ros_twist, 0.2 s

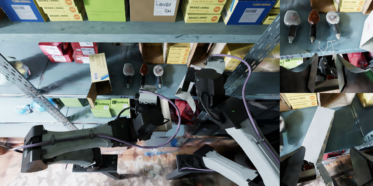R 264 -206 135, 90 -21 -39, -22 -97 0, 86. L 217 -2 94, 98 -16 -14, -15 -99 7, 36. Camera -119 41 679, 52 -1 -85, 0 -100 1

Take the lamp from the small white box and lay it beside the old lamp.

right_twist: {linear: {x: 0.000, y: 0.000, z: 0.000}, angular: {x: 0.00, y: 0.00, z: 0.00}}
right_gripper: {position: 0.087}
left_twist: {linear: {x: -0.002, y: -0.001, z: -0.001}, angular: {x: 0.00, y: 0.00, z: 0.00}}
left_gripper: {position: 0.037}
